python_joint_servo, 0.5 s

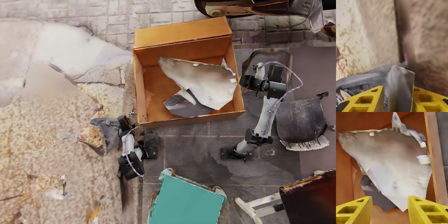R joints -12 105 130 -91 -36 4, 381 -294 340, 45 51 -74, 0 -83 -56, 36. L joints 23 65 16 -11 -6 54, 210 418 8, 43 30 -85, -38 -80 -47, 23. Camera 13 11 1443, 18 8 -98, 1 -100 -8
right.servo_j([-0.213, 1.829, 2.262, -1.583, -0.632, 0.069])
right.gripper.move(0.036)
left.servo_j([0.398, 1.126, 0.279, -0.186, -0.105, 0.939])
left.gripper.move(0.023)

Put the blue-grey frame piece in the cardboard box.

left.servo_j([0.400, 1.067, 0.333, -0.298, -0.107, 0.945])
left.gripper.move(0.000)
